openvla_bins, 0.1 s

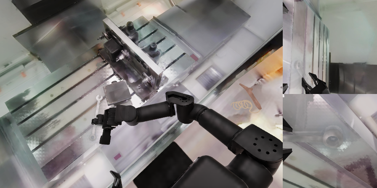R -269 172 883, -63 26 73, -77 -26 -58, 29. L -195 398 696, -71 -60 38, 70 -67 26, 106. Camera 915, 0 -36 -93

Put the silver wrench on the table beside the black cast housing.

138 124 115 128 130 127 106 128 128 128 128 128 128 255
